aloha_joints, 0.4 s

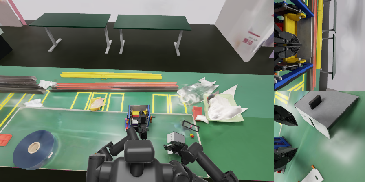R joints 50 -62 -39 -149 96 -62 20, 276 -267 138, 45 24 -86, -48 87 -1, 66. L joints -25 9 -52 -113 42 32 74, 529 -23 255, 96 8 -26, 9 -100 0, 8. Camera -105 0 1324, 64 2 -77, 4 -100 1
[-0.439, 0.161, -0.916, -1.980, 0.727, 0.565, 1.295, 0.08, 0.876, -1.088, -0.686, -2.594, 1.684, -1.081, 0.356, 0.61]

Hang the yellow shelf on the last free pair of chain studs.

[-0.433, 0.166, -0.924, -1.966, 0.715, 0.545, 1.286, 0.00, 0.824, -1.128, -0.557, -2.562, 1.612, -0.983, 0.419, 0.82]
